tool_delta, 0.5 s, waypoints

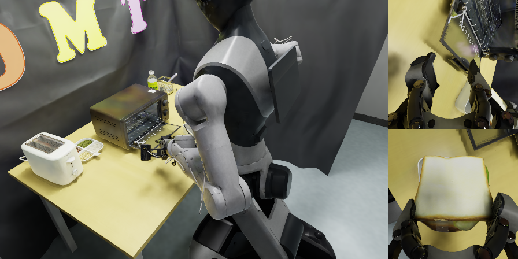R 43 730 1181, -54 81 -24, -56 -13 82, 108. L -173 762 924, -55 52 65, -3 -79 61, 45. Camera 872, 0 58 81, 100 0 0

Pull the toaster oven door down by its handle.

R591520556459539536494 L506495494498501503499
